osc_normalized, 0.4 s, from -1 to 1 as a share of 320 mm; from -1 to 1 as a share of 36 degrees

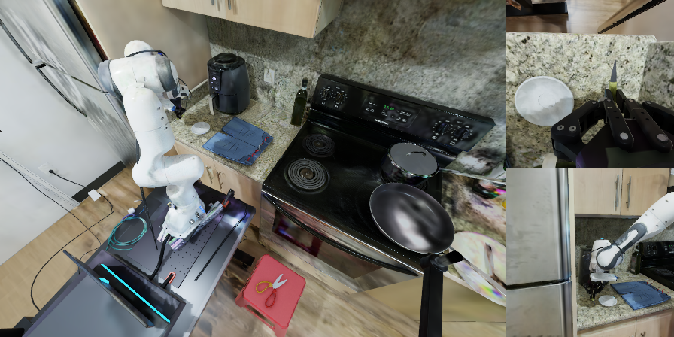R 448 394 88, 2 14 -99, 10 98 15, 14. Camera -260 -488 881, 54 27 -80, 44 -90 -1

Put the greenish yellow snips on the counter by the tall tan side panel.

[-0.002, 0.001, 0.002, 0.000, 0.000, 0.000, 1.00]
